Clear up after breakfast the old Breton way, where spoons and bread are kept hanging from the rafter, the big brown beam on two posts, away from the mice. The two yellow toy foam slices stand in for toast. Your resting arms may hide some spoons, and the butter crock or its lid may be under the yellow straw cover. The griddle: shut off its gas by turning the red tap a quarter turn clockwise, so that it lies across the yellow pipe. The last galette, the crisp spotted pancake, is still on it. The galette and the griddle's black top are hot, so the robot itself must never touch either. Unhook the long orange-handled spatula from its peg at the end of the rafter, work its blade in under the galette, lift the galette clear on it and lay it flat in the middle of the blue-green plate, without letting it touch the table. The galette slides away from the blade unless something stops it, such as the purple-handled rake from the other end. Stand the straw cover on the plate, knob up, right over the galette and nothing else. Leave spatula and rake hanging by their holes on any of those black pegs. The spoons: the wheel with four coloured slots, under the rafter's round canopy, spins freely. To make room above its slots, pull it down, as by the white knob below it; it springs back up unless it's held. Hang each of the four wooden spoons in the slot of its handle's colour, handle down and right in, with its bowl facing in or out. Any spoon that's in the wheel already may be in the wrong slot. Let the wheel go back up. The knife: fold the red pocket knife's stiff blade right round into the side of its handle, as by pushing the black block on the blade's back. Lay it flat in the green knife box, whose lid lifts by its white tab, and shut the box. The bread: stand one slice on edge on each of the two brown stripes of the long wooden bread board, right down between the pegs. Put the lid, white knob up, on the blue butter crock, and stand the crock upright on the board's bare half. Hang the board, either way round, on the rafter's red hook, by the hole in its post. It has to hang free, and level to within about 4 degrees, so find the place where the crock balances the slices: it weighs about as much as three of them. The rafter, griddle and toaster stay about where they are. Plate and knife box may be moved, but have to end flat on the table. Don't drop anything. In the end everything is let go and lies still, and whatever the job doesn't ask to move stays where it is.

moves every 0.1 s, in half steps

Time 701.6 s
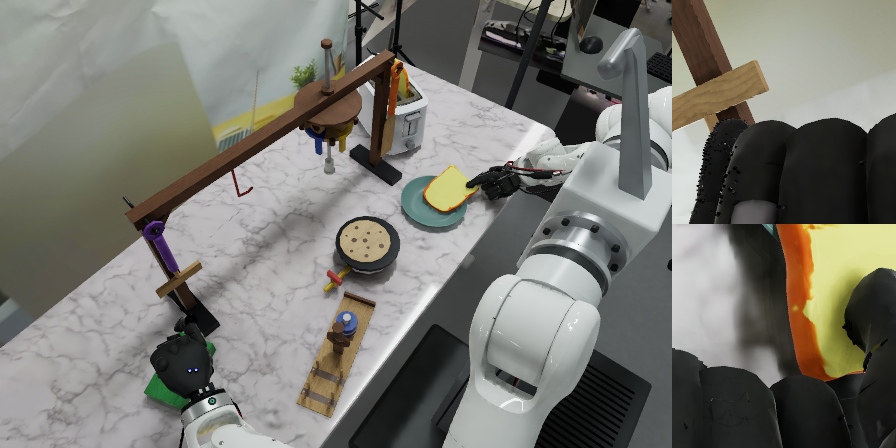C554 R589753470408517534473407475002e685672413 L429713336489578562435447555048e526675257

R486432488504498505500
R477420479508496506500
R468430454515492510500
R460440438525488513500
R465464441519490512500
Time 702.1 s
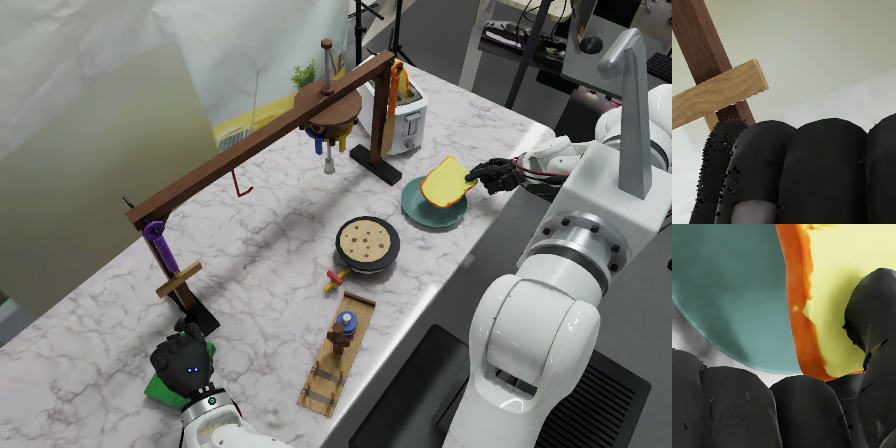C554 R583737462405507530481410461002e689667409 L429713336489578562435447554048e526675257

R475480458511494508500
R484488474509496505500
R486490479506496505500
R489490483504498505500e500506487
R490492484504498505500e498506486
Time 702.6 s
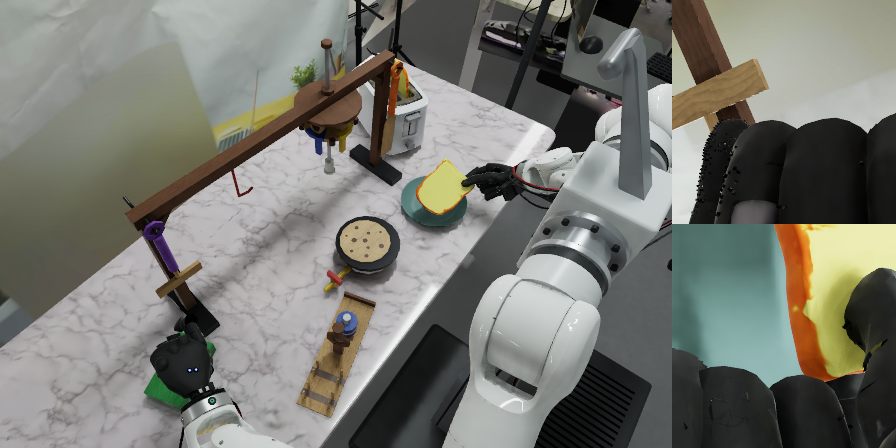C554 R580735456404501526486413454002e689667406 L429713336489578562435447554048e526675257

R490492486
R489490487505498503500
R489490487505498503500
R491492491
R495494497
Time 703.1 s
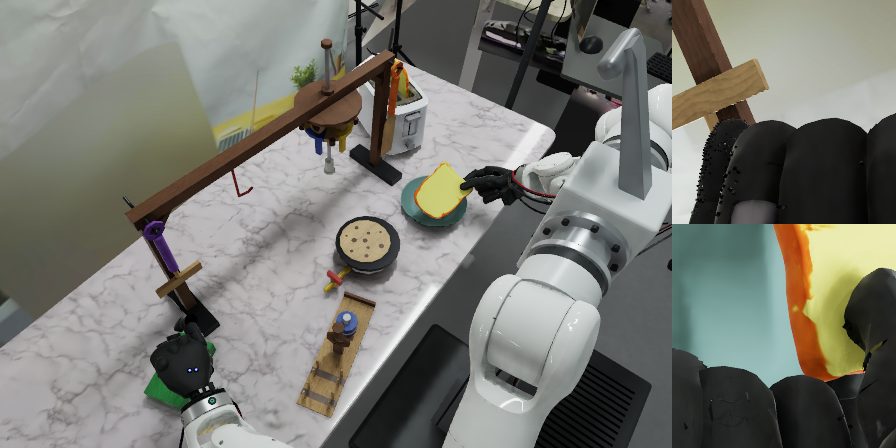C554 R578734453403500525488414451002e689667405 L429713336489578562435447554048e526675257

R497494501
R497494501
R497494501
R497494501
R497494501
R497496501
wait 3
R484480478513494509500
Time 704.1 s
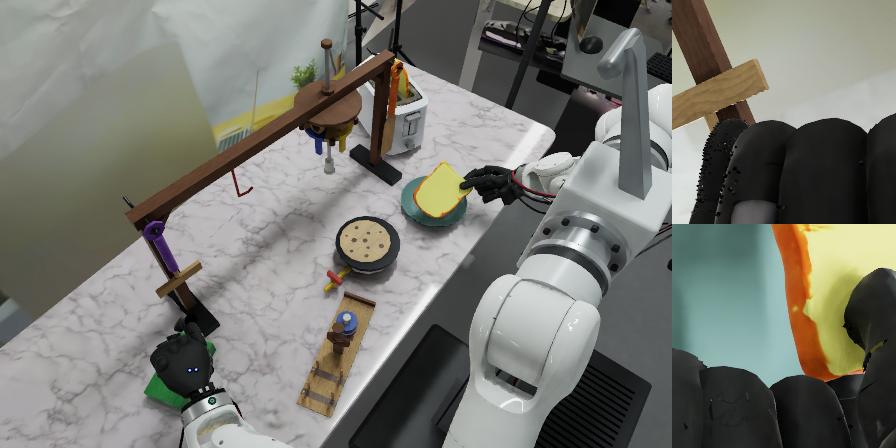C554 R577732453403497524490415448002e689667405 L429713336489578562435447554048e526675257

R467462456527488517500
R463460438527484517500
R463460438527486517500
R463460440530486516500
R463462442530486516500
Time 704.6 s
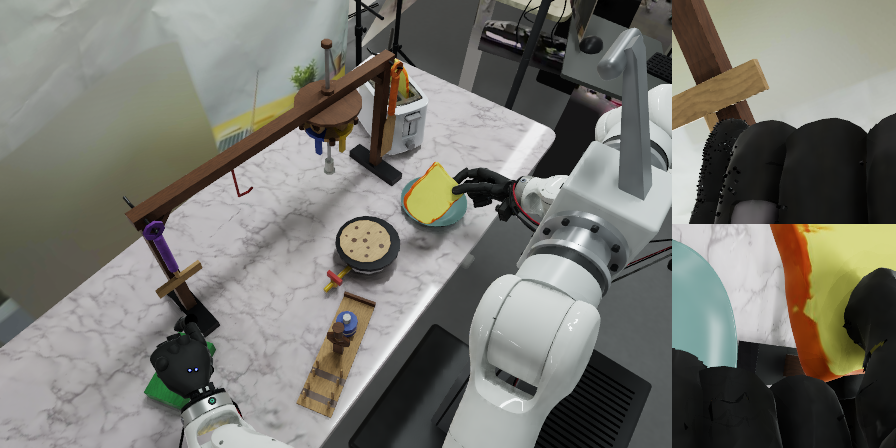C554 R567720440403477508510433426002e689669403 L429713336489578562435447555048e526675257

R463464445530488516500
R466468444529488513500
R465470446529488513500
R464468447531486514500
R466470448532486512500
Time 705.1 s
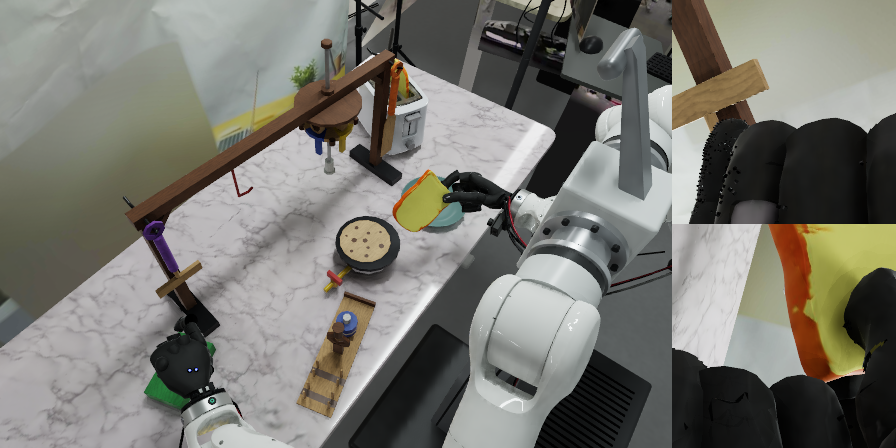C554 R558710426407466487527461412002e685675401 L429713336489578562435447555048e526675257

R468472449533488510500e481528485
R468474449533486510500e481530485
R467476451532486512500
R469478452532486512500
R469480452531486509500
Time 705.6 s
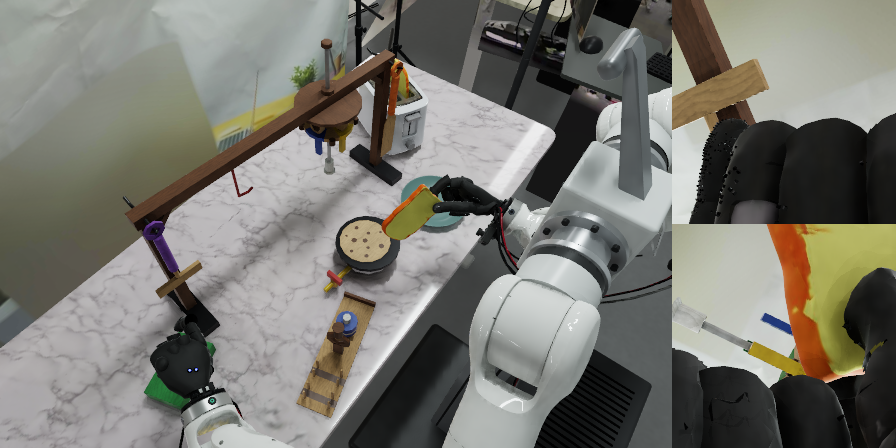C554 R550702413414463465541492409002e680682400 L429713336489578562435447555048e526675257

R470482453533486510500
R469480455533486510500
R471484456534486509500
R471484456533486510500
R471488456533486510500
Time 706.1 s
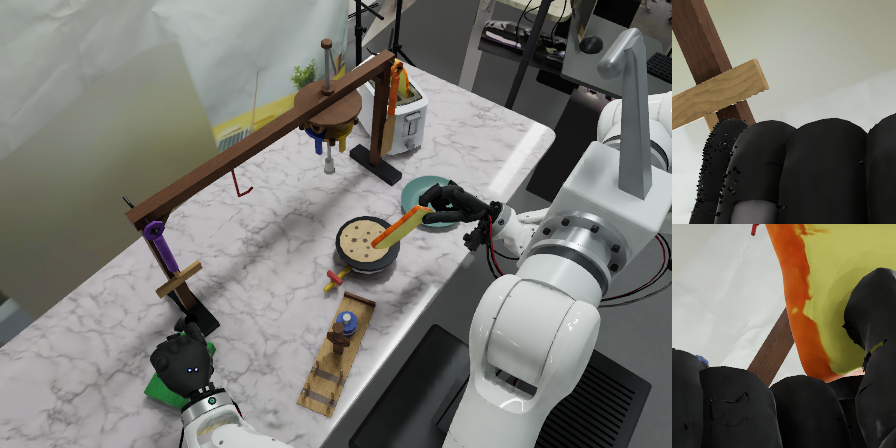C554 R542697401423470444551525418002e673689403 L429713336489578562435447555048e526675257

R471488456533484510500
R473490457533486510500
R473492457535486511500
R473494457533486510500
R472496458533486510500
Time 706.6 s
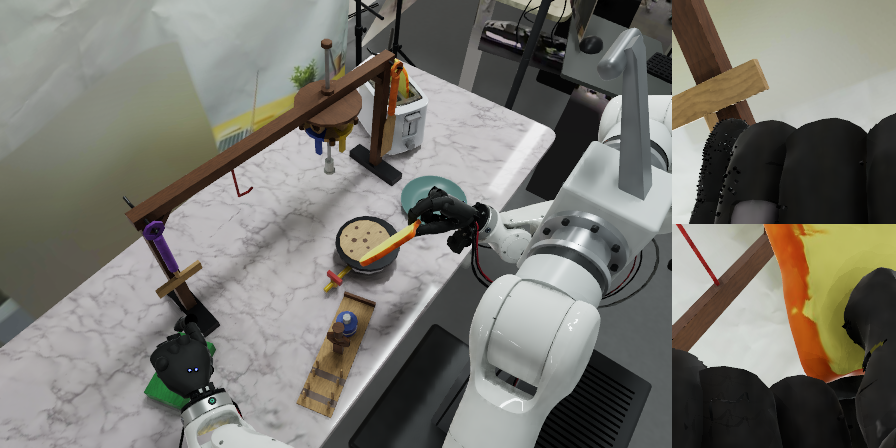C554 R536694389434483427556553437002e665695407 L429713336489578562435447555048e526675257

R473498457535486511500
R473500457535488511500
R475500458535488511500
R475502458535488511500
R474504459535488511500
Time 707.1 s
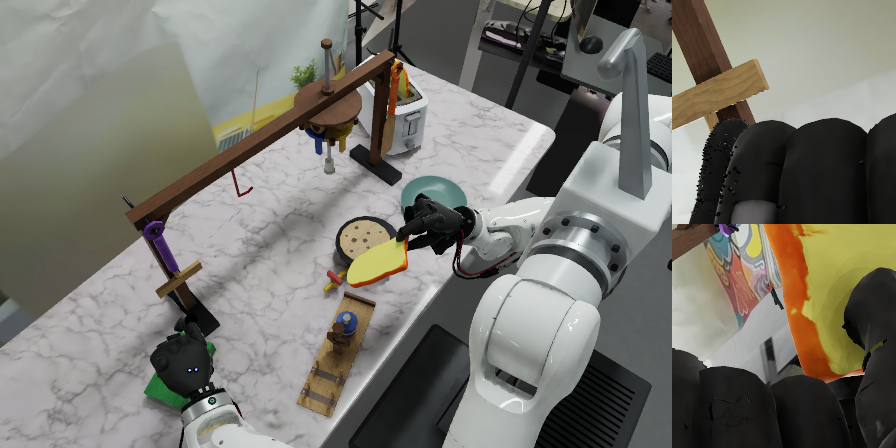C554 R529693378444502417555576465002e655699412 L429713336489578562435447555048e526675257

R475506458533490510500
R477508458535490511500
R477510458535490511500
R476512460535492511500
R477514458536492510500
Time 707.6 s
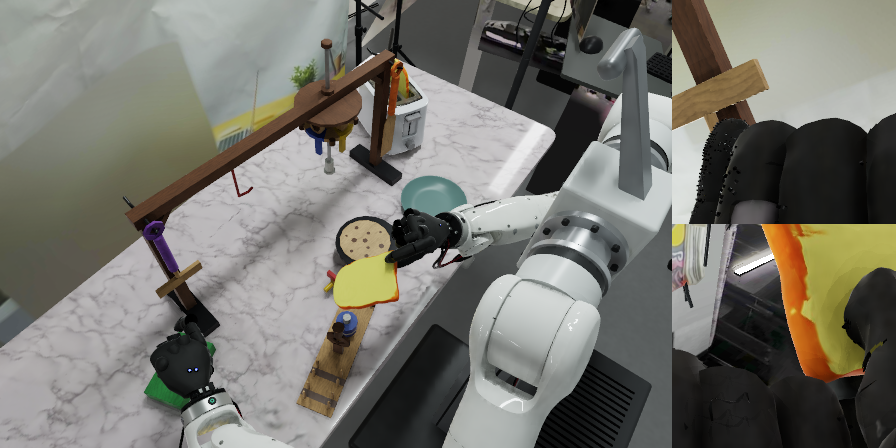C554 R523695367450524417548588496001e645702416 L429713336489578562435447555048e526675257

R477516458536492510500
R477516458536492512500
R478520459537494510500
R478522459536496510500
R478522459536496510500
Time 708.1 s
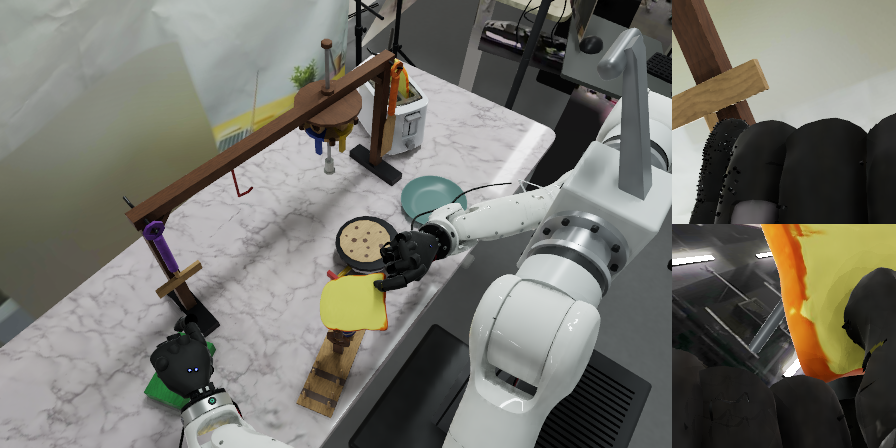C554 R518700356451546426539588528001e635703419 L429713336489578562435447555048e526675257

R478522459536494510500
R480524460537496510500
R480526460538496509500
R483528459537496508500
R483528459537496508500
